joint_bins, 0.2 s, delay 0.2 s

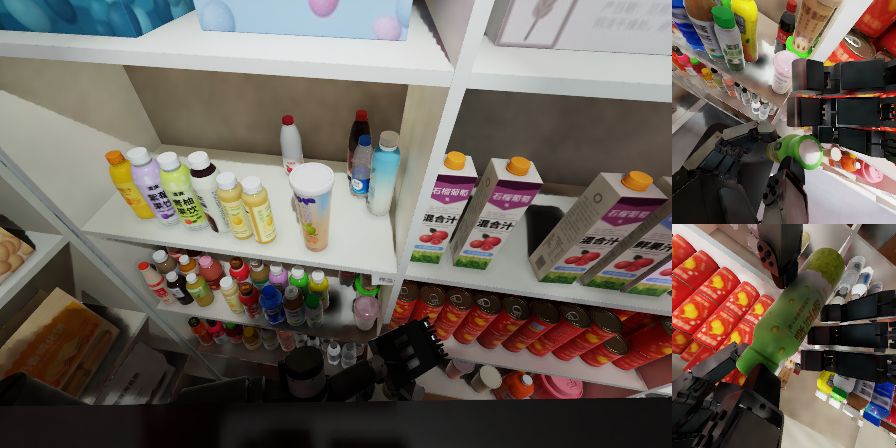R joints 68 -89 -101 -77 -120 -22 4, 253 -167 76, 86 -50 -10, -51 -86 -6, 27, tips -112 -59 135, -119 -122 124, -80 -123 122, -49 -131 117. L joints -84 -105 148 -71 -109 -20 141, 261 -169 173, 11 26 -96, 90 -43 -1, 0, tips -112 68 129, -111 115 130, -52 82 91, -31 101 82. Torso joints 356. Base. Camera 40 0 951, 68 -1 -74, -1 -100 0

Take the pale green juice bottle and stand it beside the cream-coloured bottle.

127 129 127 127 130 128 127 148 128 130 129 122 118 141 111 105 139 106 96 138 128 128 128 128 128 128 128 0 128 130 127 127 129 127 128 128 128 128 128 128 128 128 128 128
